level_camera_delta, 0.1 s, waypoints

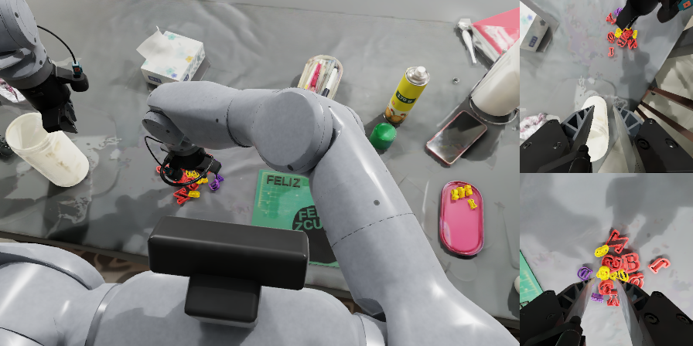R -152 815 384, 0 100 0, -90 0 44, 31. L -378 635 406, 0 100 -1, 28 -1 -96, 29. Camera 864, 0 90 43, 100 0 0

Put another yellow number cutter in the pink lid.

R501515499500500500501 L500500500501500500499
